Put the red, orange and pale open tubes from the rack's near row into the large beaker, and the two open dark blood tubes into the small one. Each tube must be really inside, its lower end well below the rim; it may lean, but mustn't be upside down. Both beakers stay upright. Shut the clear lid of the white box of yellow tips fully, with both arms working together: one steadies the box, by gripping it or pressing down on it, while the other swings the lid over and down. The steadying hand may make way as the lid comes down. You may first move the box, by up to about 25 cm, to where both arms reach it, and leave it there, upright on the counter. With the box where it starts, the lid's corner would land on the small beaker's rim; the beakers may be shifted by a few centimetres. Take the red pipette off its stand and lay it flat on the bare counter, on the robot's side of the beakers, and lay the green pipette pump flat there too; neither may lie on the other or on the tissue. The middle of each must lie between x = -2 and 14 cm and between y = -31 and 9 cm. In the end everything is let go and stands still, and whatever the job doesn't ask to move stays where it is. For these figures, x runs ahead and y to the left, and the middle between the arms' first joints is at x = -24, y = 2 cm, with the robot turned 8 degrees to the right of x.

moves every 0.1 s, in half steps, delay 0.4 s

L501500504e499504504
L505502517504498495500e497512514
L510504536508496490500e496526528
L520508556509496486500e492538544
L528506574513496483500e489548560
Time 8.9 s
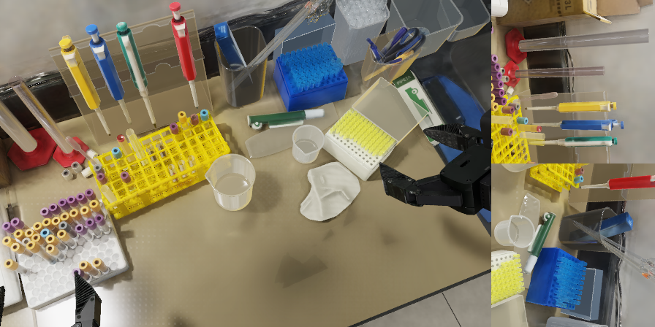C565 R555658336451558566580500560095e588649222 L428658288479526594598501522095e462634144

L539504591514496480500e486554574
L553502605515498478500e483556587
L567496618513500477500e479556603
L582494626510502478500e475550614
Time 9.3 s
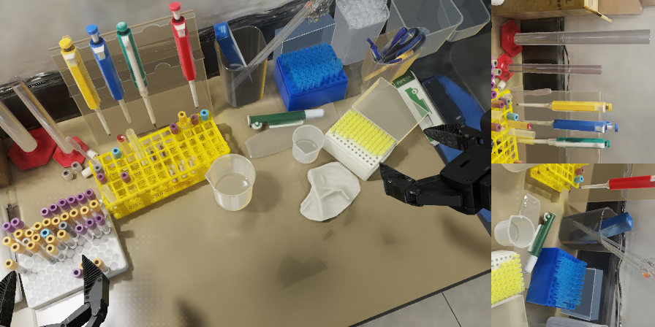C565 R555658336451558566580500560095e588649222 L430660296477523595597493525095e461639150

L595486631509506482500e474542624
L606484630507508486500e471532632
L610480625503510491500e469520638
L613480616501510498500e466508639
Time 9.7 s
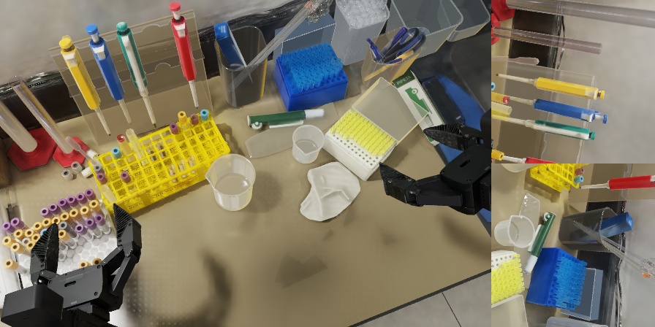C565 R555658336451558566580500560095e588649222 L440661316478519596593476526095e458649167

L604478606498510506500e466494639
L595482596496508511500e467482635
L575484587496506518500e470472629
L557486576496504522500e471462619
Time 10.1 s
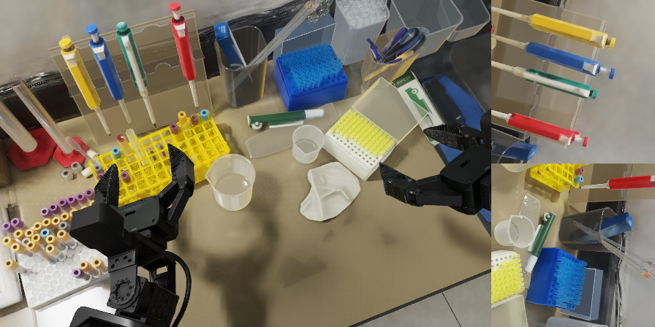C565 R555658336451558566580500560095e588649222 L457660337483518597591466523095e453655189

L533486567495500524500e473456607
L515484559497496526500e476452595
L498482551499494527500e480452582
L490482543500494523500e483456568
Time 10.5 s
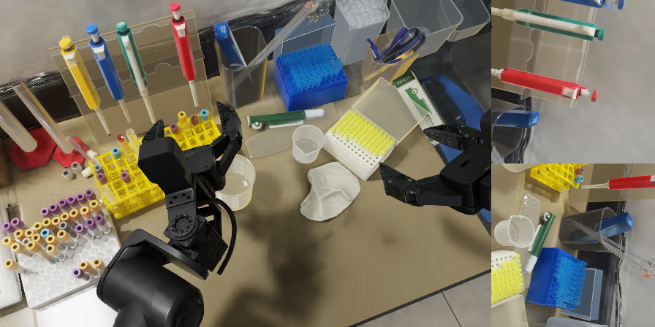C565 R555658336451558566580500560095e588649222 L476658357485521597594474520095e446652217

L483482534499494519500e487462553
L484484526501494515500e490470539
L490488516500496511500e495482524
L498496506e498492510
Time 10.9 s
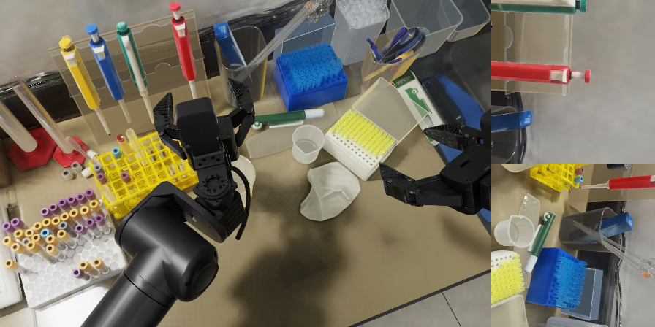C565 R555658336451558566580500560095e588649222 L478657368478521595597491524095e441644234

hold
hold
hold
hold
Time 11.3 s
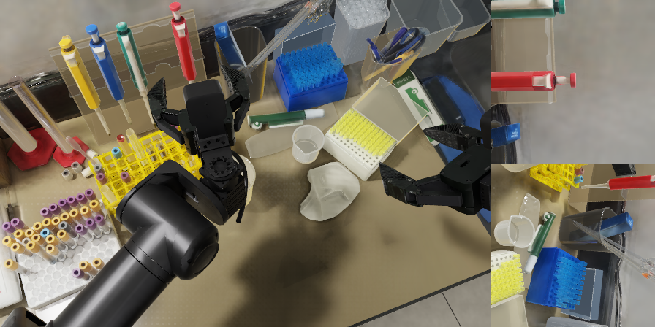C565 R555658336451558566580500560095e588649222 L475654372473519594596499528095e439638241

L493506519500500500479
L486510538500500500479
L482512549500500500460
L481508551500500500464
L484508543500498500471e510474531
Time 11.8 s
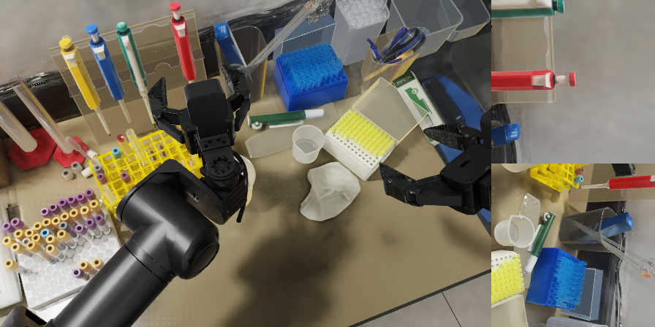C565 R555658336451558566580500560095e588649222 L475655373473519594596500528094e440638242

L487504536502498501484e506474530
L490502533501500503492
L493504531
L495502519500500500468
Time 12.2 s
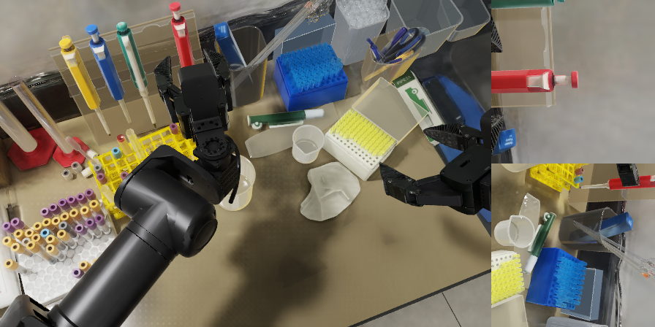C565 R555658336451558566580500560095e588649222 L472658381473520594596500528055e443635246

L497498508500500500469
L501498503501500498475
L502496501501500498487
L502496501500502500487e489488507
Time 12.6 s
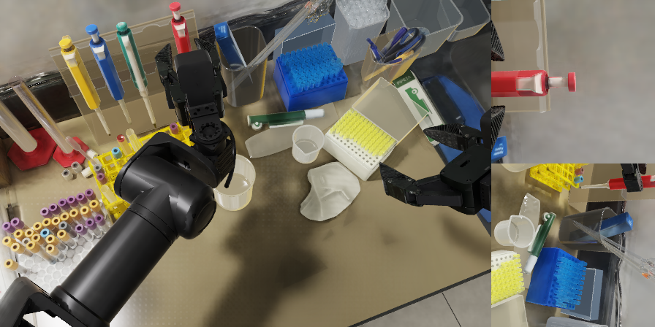C565 R555658336451558566580500560095e588649222 L470659387472519594596500528041e445632251

L500498500500502500487e489488507
L499482504
L499468508
L498454506
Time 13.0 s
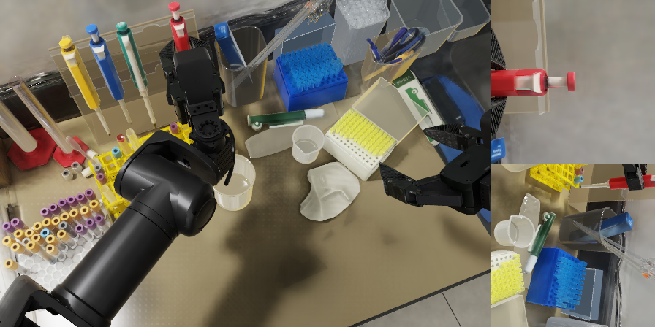C565 R555658336451558566580500560095e588649222 L470659388472520594596500528026e445631251

L497452501
L506450479
L514444461e454484498
L520446456e455482496
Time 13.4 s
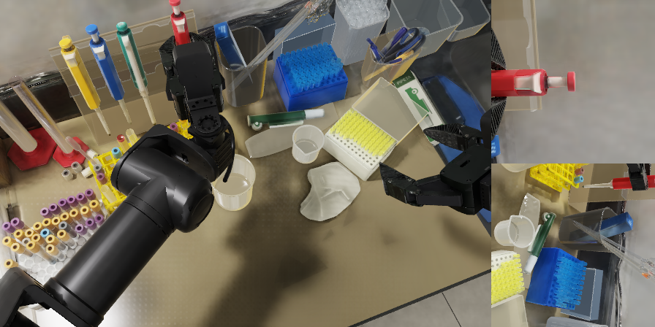C565 R555658336451558566580500560095e588649222 L470656388473520594596500527026e443629252

L521450459
L513474475
L506492489
L501504498
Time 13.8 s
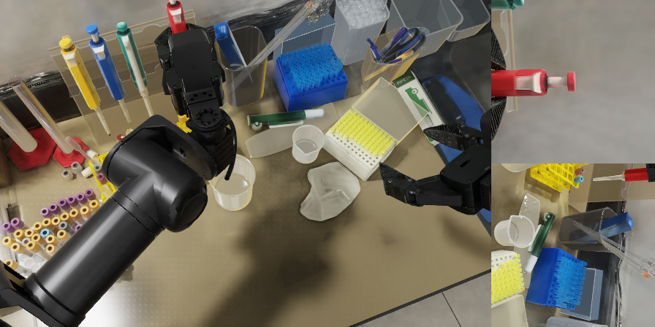C565 R555658336451558566580500560095e588649222 L471646384472520594596500529026e437627252

L501504498
L501504498
L501504498
hold
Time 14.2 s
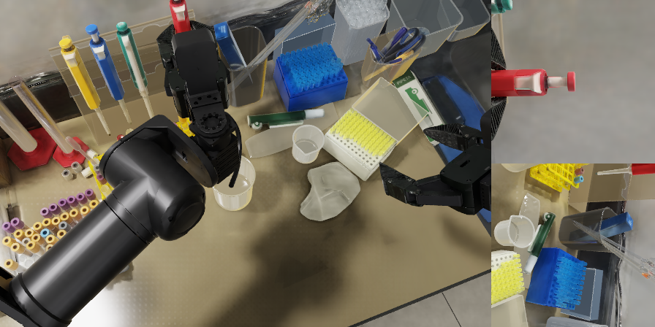C565 R555658336451558566580500560095e588649222 L473640380473519594596500528026e434626251

hold
hold
hold
L500504483496502494490
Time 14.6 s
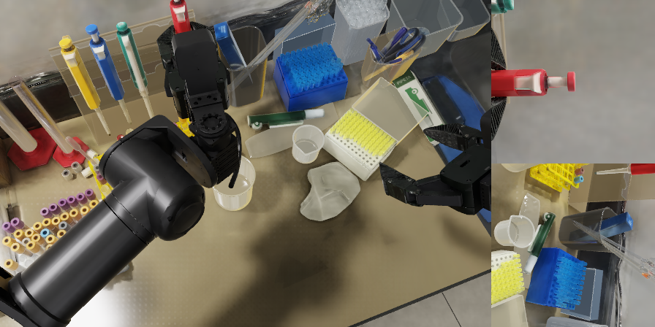C565 R555658336451558566580500560095e588649222 L473641380473520594596500528026e433626251

L499508468491506488490
L495514449485510484490
L491516437482512479490
L491512431481512476490
L492514429480512478490
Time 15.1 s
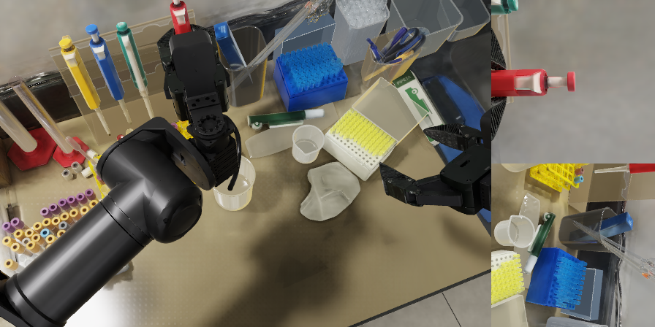C565 R555658336451558566580500560095e588649222 L473641377475522594596498526026e431626250

L492512429480512478490
L491512431481512476490
L491512431481512476490
L489514430480512478490
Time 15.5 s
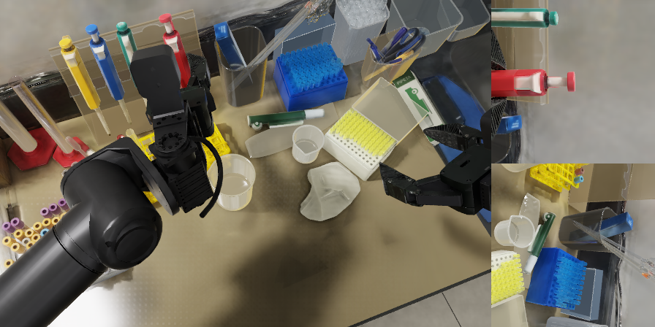C565 R555658336451558566580500560095e588649222 L472645366485536592597488520026e422627243

L491514431480514478490
L489512430480514478490
L489514432480512478490
L489514432482512479490
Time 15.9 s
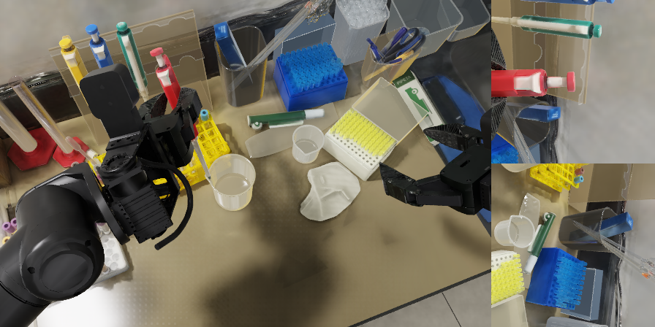C565 R555658336451558566580500560095e588649222 L471648350503552585595472514026e411626232

L489516430480512478490
L488516429480512478490
L489514432480512478490
L489516430480512478490
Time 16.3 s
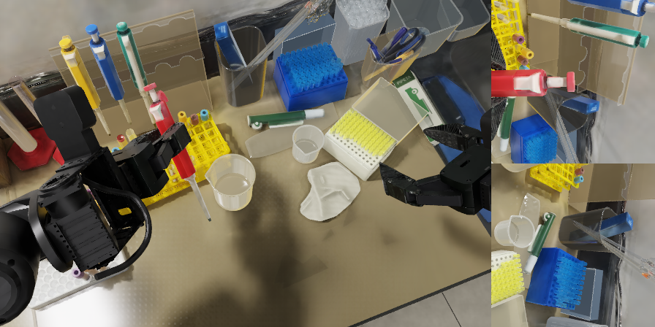C565 R555658336451558566580500560095e588649222 L470651336521562576590458510026e402622222

L489518432480510478490
L487522431479510477490
L486530433480510480490
L485534437482510480490
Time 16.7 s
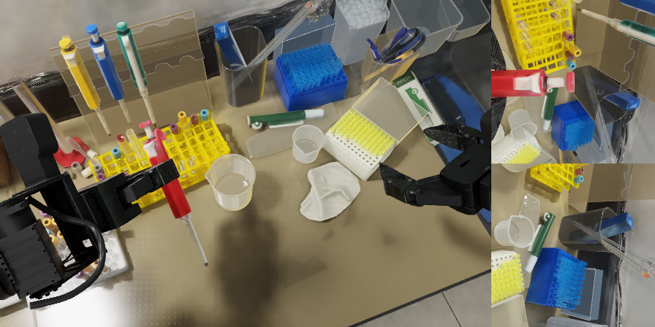C565 R555658336451558566580500560095e588649222 L469654321538567563583445508026e395617212

L490544441482510480490
L490550445483508483490
L494560451486506486490
L496566458487504489490
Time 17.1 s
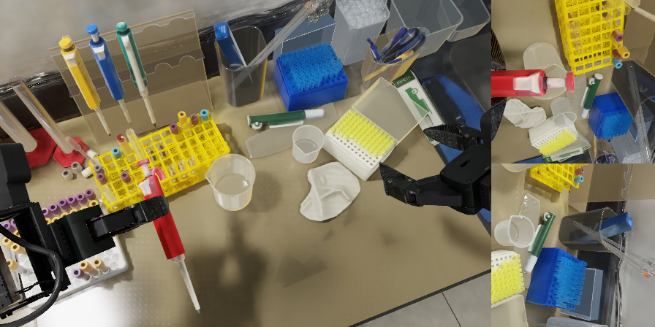C565 R555658336451558566580500560095e588649222 L468658307554568550574434509026e391612204

L499572468490504492490
L503574475493502495490
L509572482
L509574486
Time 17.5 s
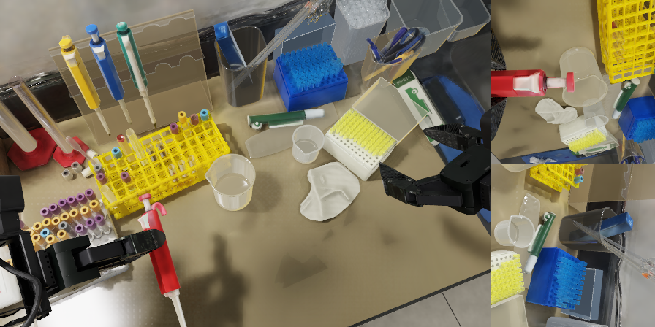C565 R555658336451558566580500560095e588649222 L467667297564565540567427512026e391611200

L507574488
L507576488
L508570490
L508564490
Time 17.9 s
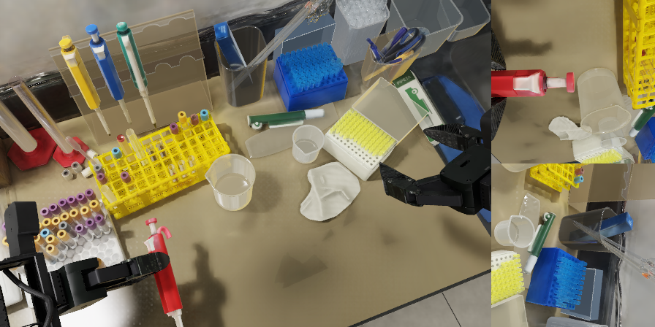C565 R555658336451558566580500560095e588649222 L467682293566565537566426513026e393615199

L505552493
L504544495
L503524499499500497517
L503508499499500497517
